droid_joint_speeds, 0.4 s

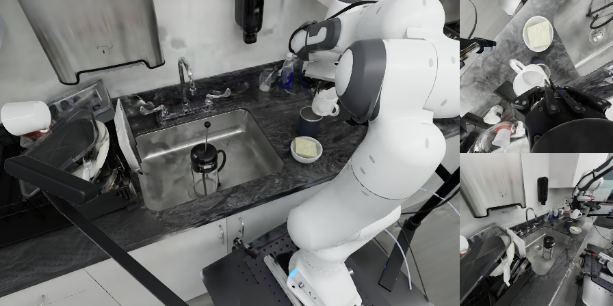R joints -10 -7 -25 -130 -1 131 10, 439 -309 219, 12 -9 -99, 73 69 2, 5. Camera -167 375 863, 58 -32 -75, -48 -88 0

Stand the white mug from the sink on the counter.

[-0.09, 0.25, -0.09, 0.22, 0.13, -0.02, 0.09, 1.00]
